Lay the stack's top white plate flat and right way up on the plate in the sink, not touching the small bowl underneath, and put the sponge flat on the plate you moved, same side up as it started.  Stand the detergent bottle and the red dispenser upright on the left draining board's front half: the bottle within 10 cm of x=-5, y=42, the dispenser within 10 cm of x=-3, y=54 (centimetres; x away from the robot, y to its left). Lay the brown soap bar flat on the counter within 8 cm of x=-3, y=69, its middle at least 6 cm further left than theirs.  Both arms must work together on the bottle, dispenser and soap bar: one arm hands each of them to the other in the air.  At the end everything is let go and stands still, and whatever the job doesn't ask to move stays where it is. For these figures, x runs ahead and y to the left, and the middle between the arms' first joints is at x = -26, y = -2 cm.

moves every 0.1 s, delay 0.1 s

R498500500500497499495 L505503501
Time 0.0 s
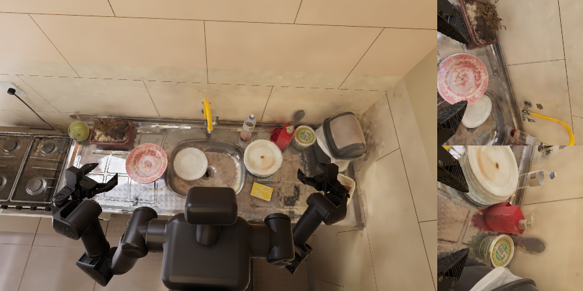C567 R606788349474559576595501532094e569778246 L384752334533557575591503458095e393766237

R497499499501494497495 L510505502500502500500
R493499497501488493479e519491483 L523511505500504500489
R490499496502483491481e527486477 L533516508500506500489e510502490
R489501493501478488464 L545521510499508499481e512502488
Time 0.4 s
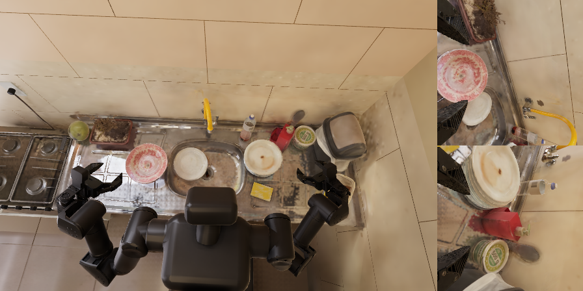C567 R603787349468559574590493544084e572777243 L390755336536556575589504455091e395768237

R488501493501476486472 L548525509498508499485
R487500494503475486465 L553526510499509499480
R486500494505476486476e526482488 L554526511499509499486
R487503493509479486478e518485483 L554526511499509499481
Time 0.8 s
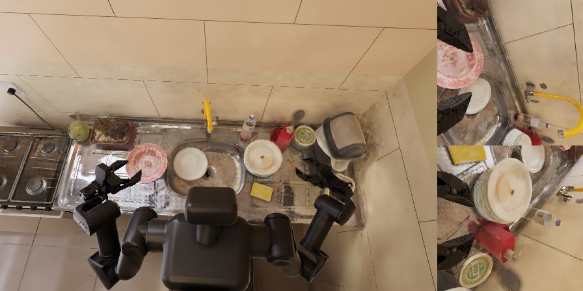C567 R597786348456563564566475571046e581771238 L409764340544557570584503446070e401769233

R487506491512480486487 L554525510499510499486
R486508491516482488493 L554525509499510499481
R487507493519484489500 L553526509499510499486
R487508492520484490500 L554525509499510499481
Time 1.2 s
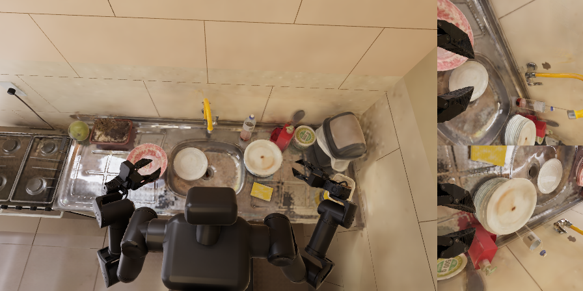C567 R591786346451560563535447577029e584768232 L430774344552557564576502436050e404771232

R487507492520484490500 L553526510498509499486
R487507493520484490500 L555521511499508499483
R487507493520484489500 L556517511499508499489
R488505495521484489500 L557512511499507499488e494509532
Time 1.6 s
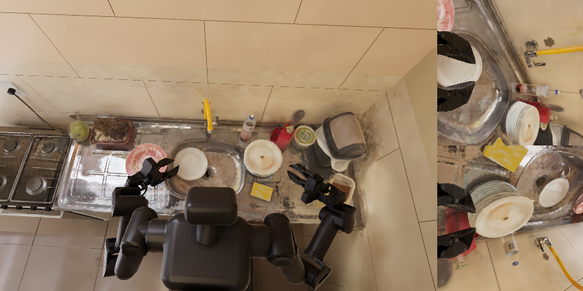C567 R585788343444549567506422562029e583769232 L451784347559558557569501428031e403773237

R488504496521484489500 L557508513500506499492
R489503498519486491500 L559504513501506500490
R490501499517488492500 L558503514500505500493
R495500500512492494500 L559502514500506499490
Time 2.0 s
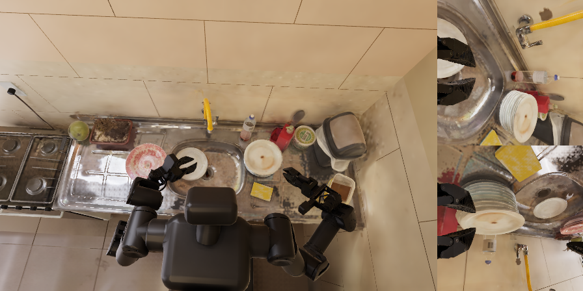C567 R579791340436541566480409537029e584770239 L473788352563558552564500423020e405777252

R498498502508496497500 L559502515501506499493
R499498502504498499500 L558503514501505500492
L558503514500505500494
L558503514500505500494
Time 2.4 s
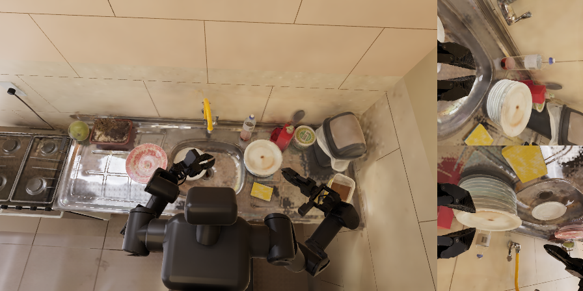C567 R577790341434537565474407526029e586770243 L496789356566558548559499419011e415781267

L556503515501504500500
L552504515501504500493
Re506495493 L548504515500503500495
Re507494492 L540505517
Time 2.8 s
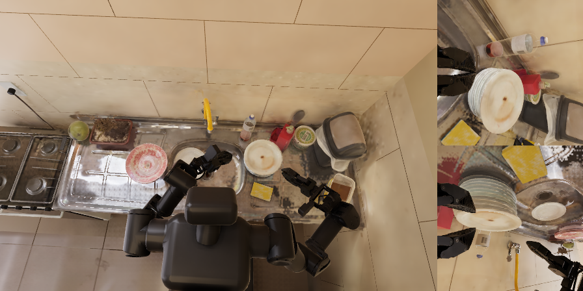C567 R578790340434537565473407526029e586770243 L516791361569557545555500416001e427782278

R501501499 L537504518
L529505517
L525504514e512494518
L516504510e503495515
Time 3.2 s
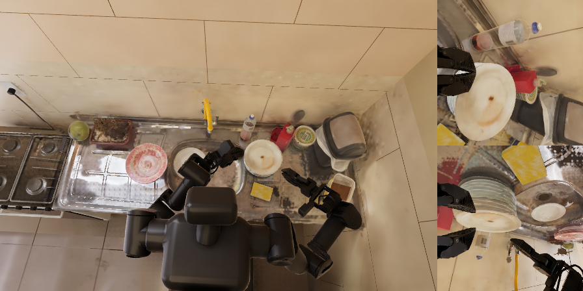C567 R578791340434538565473407526029e588769241 L532793367569557544554499416000e439780285

Re508493491 L510502508
Re508493492 L505501504
R501502497 L502500501
L500499500
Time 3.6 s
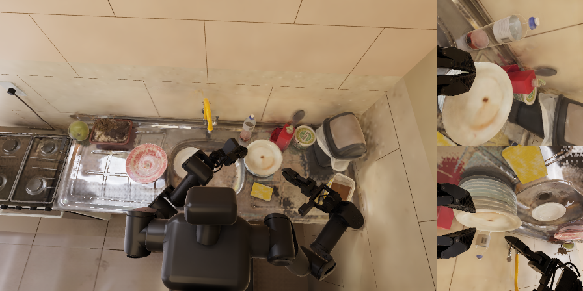C567 R578791340434538565473407526029e589767240 L536794369569557544554500416000e440779288

hold
hold
hold
hold
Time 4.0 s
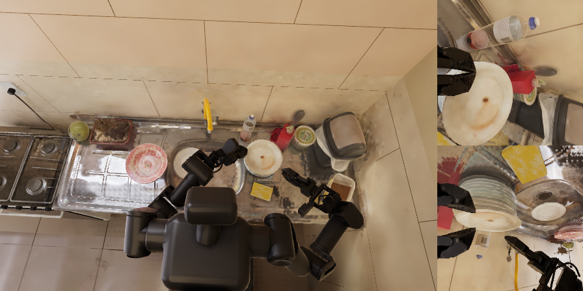C567 R578790340434537565474407526029e589767239 L536794369569557544554500416000e440779288

hold
hold
hold
L500502500
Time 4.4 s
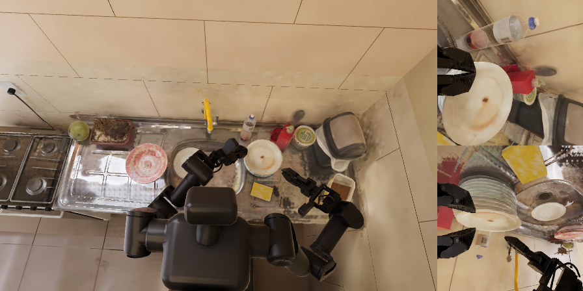C567 R578790340434537565473407526029e589767239 L536794369569557544554500416000e440779288

L500504500
L500510500
L500514500e489500502
L499515500e487499503
L497512503
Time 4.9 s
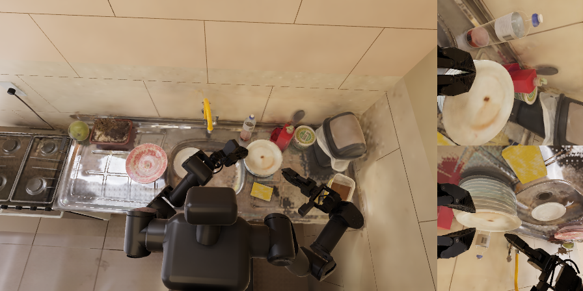C567 R578790340434537565473407526029e589767239 L537797369570557544554499416000e438779288

L499510501
L499509499
L498510498e490499504
L498510498e489498506
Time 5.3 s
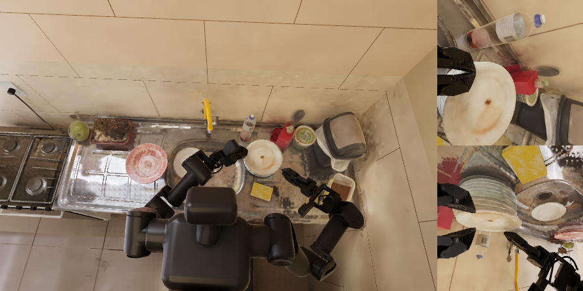C567 R578790340434537565473407526029e589767239 L537799370570556545554500416000e436779289

L497508499
L498506499
L498507499
L497507499
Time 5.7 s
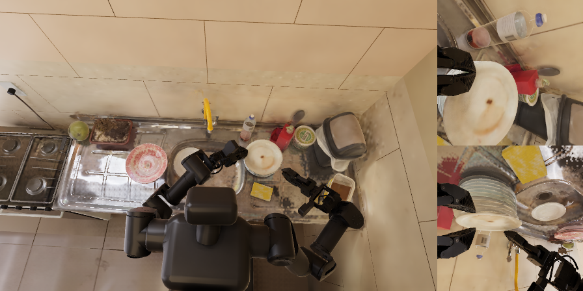C567 R578790340434537565473407526029e589767239 L537799370570556544554500416000e434778290

L497507499
L498506499
L499504499
L499504499
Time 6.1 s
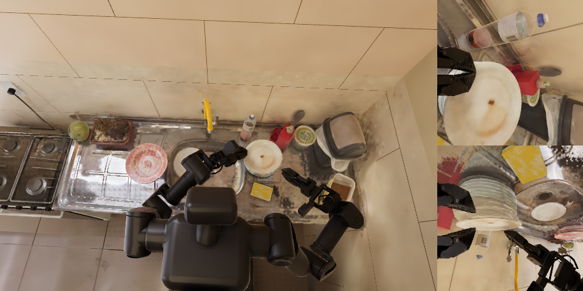C567 R578790340434537565473407526029e589767239 L536800370570557544554500416000e434778290

L499504499
L499503499
L499503499
L499503499
L499503499
L499503499
L499503499
L499503499
L499503499
R498500503 L499503499
R495501505 L499503499
R490503510 L499503499
R486505515e498502502 L499503499
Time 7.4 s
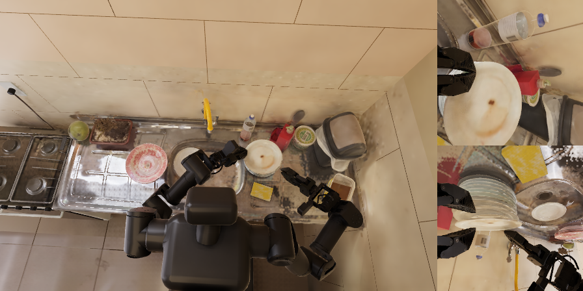C567 R576791342434538565473407527029e589767240 L536800370569557544554500416000e434778290

R484504516e500500501 L499503499
R485505511 L499503499
R486507510 L499503499
R487505512 L499503499
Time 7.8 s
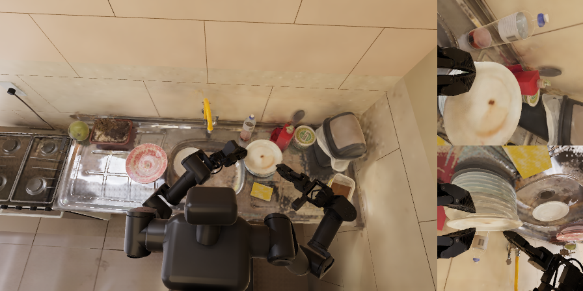C567 R571794347434538565473408527029e588768241 L536800370569557544554500416000e434778290

R490502510e503498499 L499503499
R493501507e508494495 L499503499
R497503500499499499471 L499503499
R498502499499500500471 L499503499
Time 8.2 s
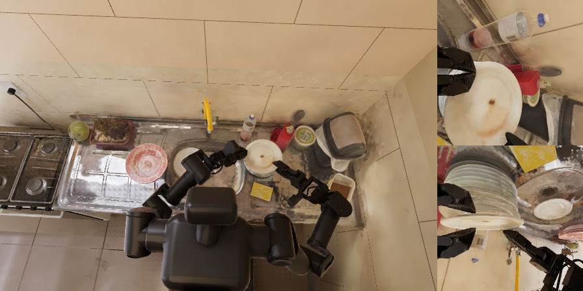C567 R568795351434537566474407526025e588768241 L536800370569557544554500416000e434778290

R498500499500500500479 L500503499
R497497500501499501491 L500502498
R497497500501499501491 L500502498
R497497500501499501491 L500502498
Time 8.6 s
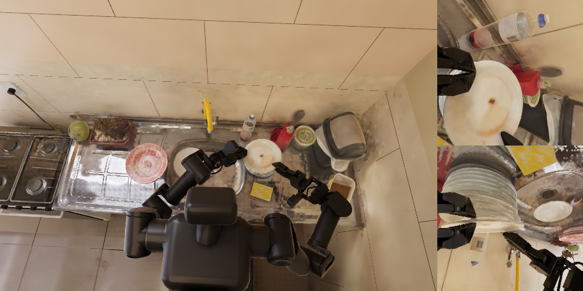C567 R568796351435538565473408527010e589768241 L536800370569557544554500416000e434778290

R498497500 L500502498
R498497500 L500502498
R498498500 L500502498
R499498501 L500502498
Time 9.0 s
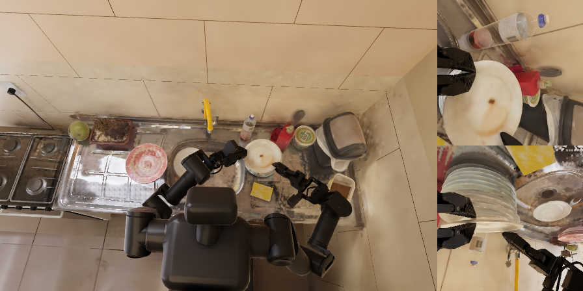C567 R568796350434538565473408527009e589768241 L536800370569557545554500416000e434778290

R499498501 L500502498
R499498501 L500502498
L500502498
L500502498
L500502498
L500502498
L500502498
L500502498
L500502498
L499499497
L498495496
L491487494
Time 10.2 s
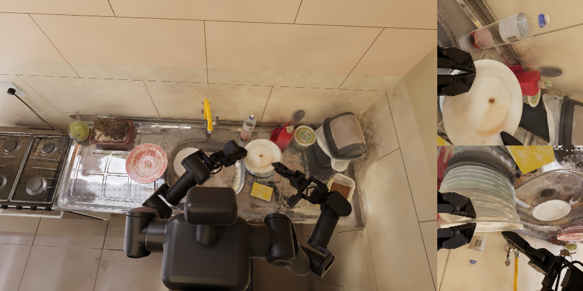C567 R567795351434537565473407526010e589768241 L536800370569557544554500416000e433778290

R502500500e509492493 L485480492e485498503
R503499499e512489491 L473476489e475499496
R503500496 L462475488503498499500
R500494496 L455476484503497497500
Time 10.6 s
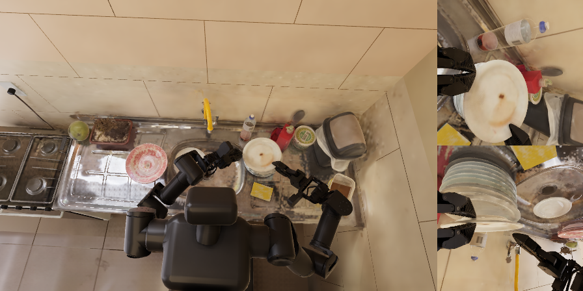C567 R568793351434536566474407525010e591766240 L529796366568559543554499416000e428778291

R500489496 L450480479503498497500
R493487495497499499491 L446483479503497498514
R485488495496498498491e512487490 L446483480502497498506
R468494496495495498491 L445485482502498498508e455489461
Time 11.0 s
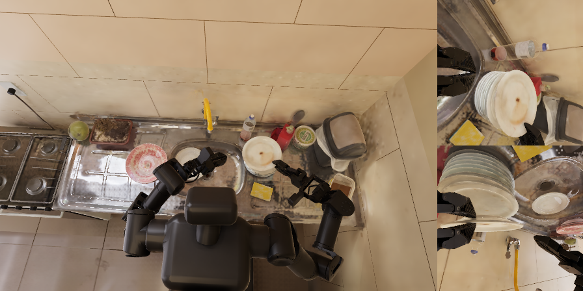C567 R566786351433536565475407526010e594763237 L506789357568556546556499417003e411778277

R457500496494493498491 L442486486503497498505e453483457
R448503497493492499491 L440489488502497499518
R444502499493492499491 L440492489502498499516
R442503499494492498491 L439492490502498499526
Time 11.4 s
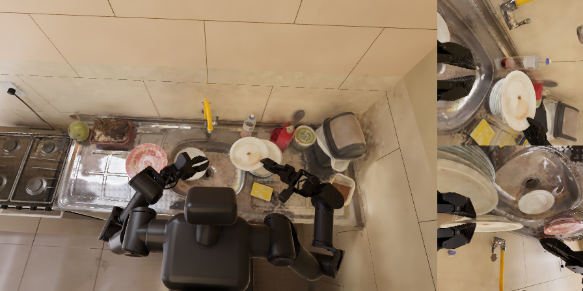C567 R548785351428542556472410532010e596762238 L483785351569554548558499419015e394771261

R442505499495492498491 L439494488501497500519
R444511500496493499491 L439494489502497500526
R445515502497494500491 L440494489502498500519
R446521503498496500491 L437496489501497501527
